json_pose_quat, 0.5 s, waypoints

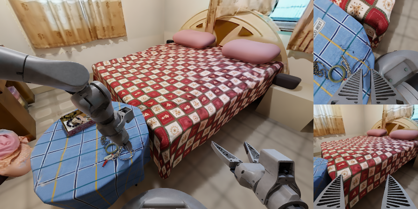R 338 -250 179, 93 2 -36, 0 -100 -4, 119. L 388 176 82, 15 -10 -98, -55 -83 0, 21. Base. Camera 46 26 613, 78 1 -62, 1 -100 -1
{"right": {"position": [0.338, -0.250, 0.179], "rotation": [0.016, -0.824, 0.009, -0.567], "gripper": 0.119}, "left": {"position": [0.388, 0.176, 0.082], "rotation": [0.028, 0.954, -0.286, 0.088], "gripper": 0.021}, "base": [0.000, 0.000, 0.000]}

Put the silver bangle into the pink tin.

{"right": {"rotation": [0.016, -0.823, 0.009, -0.568]}, "left": {"position": [0.377, 0.166, 0.062], "rotation": [0.030, 0.951, -0.295, 0.083], "gripper": 0.022}}
